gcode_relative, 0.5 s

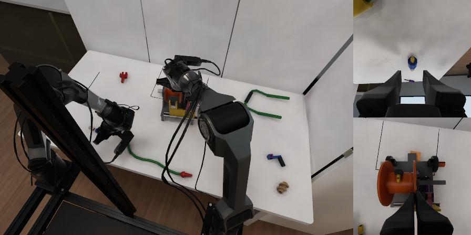R 398 -44 174, 47 6 -88, 14 -99 1, 3. L 200 225 50, 10 65 -76, -98 18 3, 37. Camera -159 -195 799, 55 16 -82, 29 -96 0

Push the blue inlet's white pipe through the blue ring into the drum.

T1 G91 G1 X0.2 Y0.1 Z-0.3 A0.0 B0.0 C-0.2 S0.0
T2 G91 G1 X0.0 Y0.0 Z0.0 A0.0 B0.0 C0.0 S35.3
